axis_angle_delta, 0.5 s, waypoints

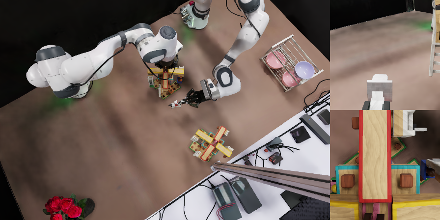R 310 27 286, 0 -2 -100, 55 84 -2, 6. L 511 33 169, -32 -91 -27, -92 37 -17, 12. Camera 724 -233 1329, -19 12 -97, 53 85 0

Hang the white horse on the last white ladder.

right position: 0.5 0.4 0.0; rotation: 0.08 -0.02 1.00 13.2; gripper: 0.0
left position: 0.0 0.0 0.0; gripper: 0.0
